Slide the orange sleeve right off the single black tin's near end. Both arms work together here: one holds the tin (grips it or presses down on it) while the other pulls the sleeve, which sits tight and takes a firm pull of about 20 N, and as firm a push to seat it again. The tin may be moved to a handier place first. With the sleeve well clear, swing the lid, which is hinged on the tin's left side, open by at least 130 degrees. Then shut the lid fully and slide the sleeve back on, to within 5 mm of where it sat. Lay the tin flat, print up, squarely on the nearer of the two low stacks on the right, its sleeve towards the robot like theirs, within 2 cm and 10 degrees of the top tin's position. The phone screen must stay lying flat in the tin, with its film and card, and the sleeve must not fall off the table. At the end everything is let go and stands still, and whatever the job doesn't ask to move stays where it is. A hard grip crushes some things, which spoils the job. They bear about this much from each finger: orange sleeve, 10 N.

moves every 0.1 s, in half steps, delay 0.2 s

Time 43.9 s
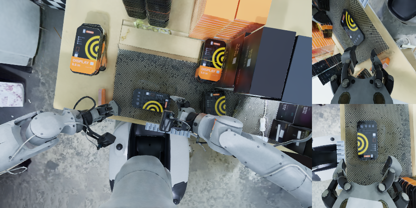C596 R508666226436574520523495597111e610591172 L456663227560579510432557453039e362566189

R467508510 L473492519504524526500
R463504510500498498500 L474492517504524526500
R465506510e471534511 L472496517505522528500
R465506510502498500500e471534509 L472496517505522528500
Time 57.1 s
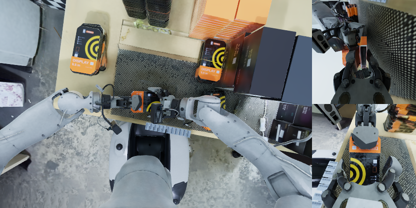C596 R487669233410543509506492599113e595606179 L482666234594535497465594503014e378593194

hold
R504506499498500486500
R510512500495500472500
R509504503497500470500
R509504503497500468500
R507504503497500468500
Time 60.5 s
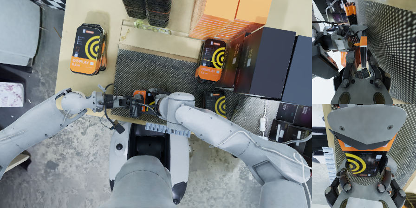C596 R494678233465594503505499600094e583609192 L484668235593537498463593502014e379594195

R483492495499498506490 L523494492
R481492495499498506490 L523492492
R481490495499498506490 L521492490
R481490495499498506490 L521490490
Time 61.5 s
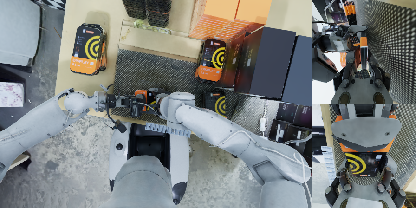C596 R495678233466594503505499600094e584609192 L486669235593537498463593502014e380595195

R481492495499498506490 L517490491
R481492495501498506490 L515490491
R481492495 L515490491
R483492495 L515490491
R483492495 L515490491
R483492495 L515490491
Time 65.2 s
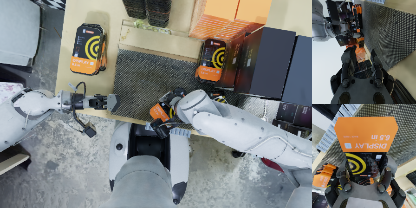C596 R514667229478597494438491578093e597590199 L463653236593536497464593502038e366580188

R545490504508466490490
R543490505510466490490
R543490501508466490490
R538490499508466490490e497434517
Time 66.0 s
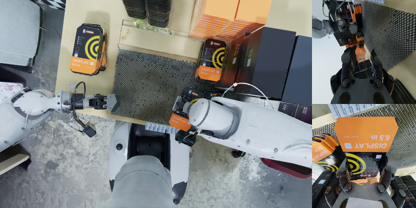C596 R529664227492600497407494537093e599562209 L463653236593536497464593502038e366580188

R523494502505480495490e485444517
R525492502505478493490
R515496504503488495490
R510498500504490497490
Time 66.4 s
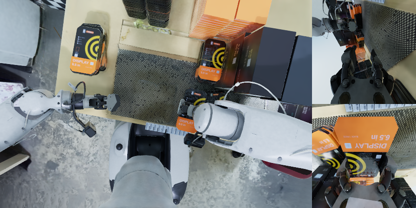C596 R534664226495600498403496523093e598554211 L463653236593536497464593502038e366580188

R510498500504488497490e476454516
R512496500502488498490e471444519
R519494507505486495490
R517496503505488495490
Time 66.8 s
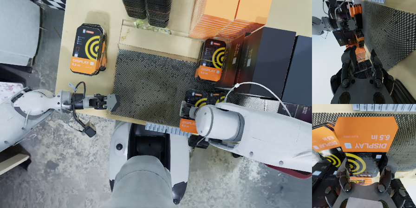C596 R536663226497600499401497515093e596549212 L463653236593536497464593502038e366580188

R512496500502490498490e477464510
R506498501500494500490e477468510
R507496507
R503498504
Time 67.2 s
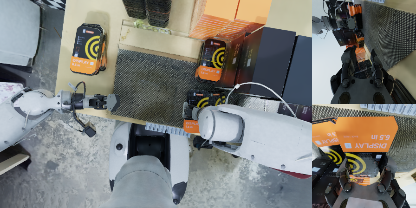C596 R538663226498600501400498507093e593543214 L463653236593536497464593502038e366580188

hold
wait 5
R530502497500496500490
R559506492500490500490
R575506489500490498490
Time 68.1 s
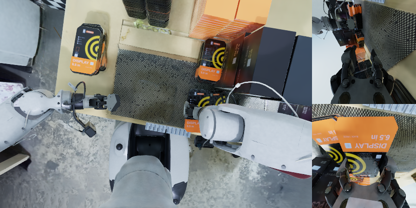C596 R539663226498600501400498506093e592540213 L463653236593536497464593502038e366580188

R575504489500492498490
R576504491500492498490
R576504491500492498490
R546514496
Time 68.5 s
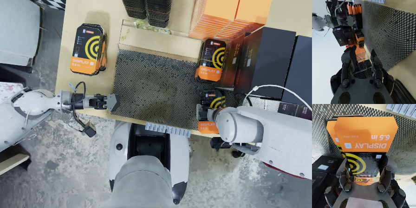C596 R553664224499600501400499497093e596536208 L463653236593536497464593502038e366580188

R516522499
R502524498
R499522496
R498516498
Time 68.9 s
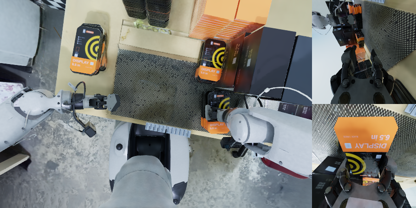C596 R561667224500600501400500495093e598535206 L463653236593536497464593502038e366580188

R498512498
R498508500
R498506500
R498504498500498502524
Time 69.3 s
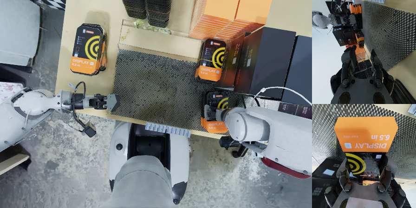C596 R561670223500600501400500495093e598538207 L463653236593536497464593502038e366580188

R498502498498498502524
R500500498498500500518
hold
hold
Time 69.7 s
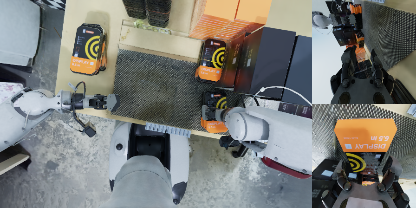C596 R561670223499600500400499494114e598538208 L463653236593536497464593502038e366580188

hold
hold
R496474499
R492448499
R480436501
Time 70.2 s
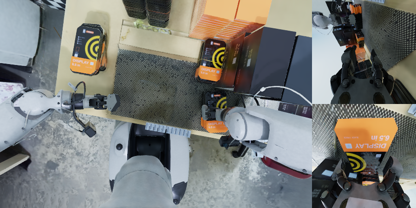C596 R561669223499600500400499494115e598537207 L463653236593536497464593502038e366580188

R468436502
R451436500
R439436500
R460462501
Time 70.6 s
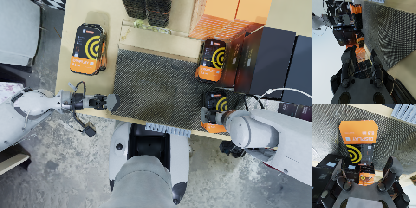C596 R556657222499600499400499495115e598530204 L463653236593536497464593502038e366580188

R486488502
hold
hold
hold
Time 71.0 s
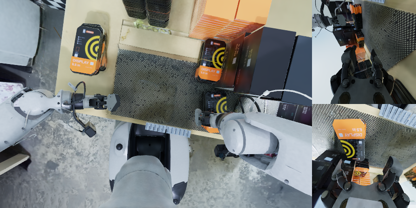C596 R549651222499600500400499495115e597527203 L463653236593536497464593502038e366580188

hold
hold
hold
hold
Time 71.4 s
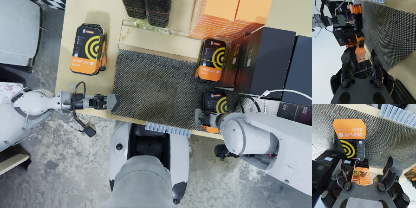C596 R550651222499600500400499495115e597527203 L463653236593536497464593502038e366580188

hold
hold
hold
hold
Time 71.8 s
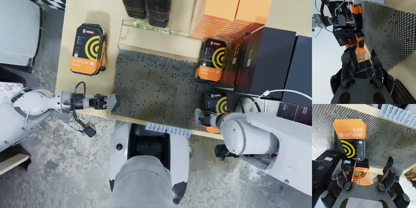C596 R550651222499600500400499495115e597527203 L463653236593536497464593502038e366580188

hold
hold
hold
hold
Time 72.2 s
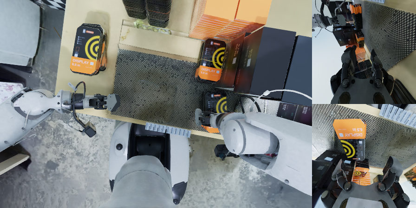C596 R550651222499600500400499495115e597527203 L463653236593536497464593502038e366580188

done
